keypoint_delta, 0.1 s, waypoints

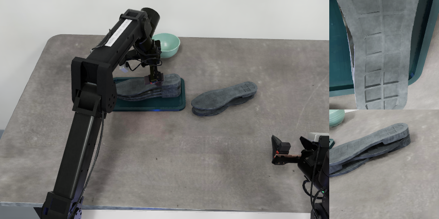R 328 705 547, -25 26 93, 94 29 17, 88. L -22 715 834, 26 93 25, -8 -24 97, 86. Camera 822, 0 73 68, 100 0 0

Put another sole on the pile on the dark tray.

R500500500 L488469487501499502499500493
